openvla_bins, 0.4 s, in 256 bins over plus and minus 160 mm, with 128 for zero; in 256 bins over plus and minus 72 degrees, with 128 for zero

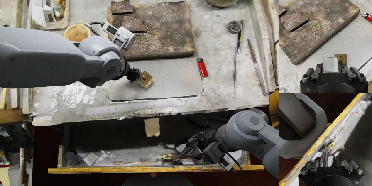R 174 201 918, -32 36 87, -64 -76 8, 41. L -19 -66 854, 25 2 97, 80 56 -22, 39. Camera 851, -6 -32 -95

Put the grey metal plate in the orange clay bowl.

128 128 128 128 128 128 119 61 90 136 125 112 110 0
